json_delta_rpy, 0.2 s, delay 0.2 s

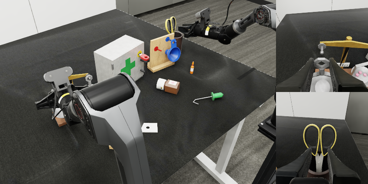R 573 -427 160, 98 13 -14, 13 -99 0, 28. L 509 262 169, 93 -15 -34, -16 -99 -1, 26. Camera -143 470 685, 59 -50 -64, -65 -76 -1

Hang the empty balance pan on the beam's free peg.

{"left": {"position": {"x": 10.8, "y": -1.8, "z": 1.0}, "grip": 0.17}}
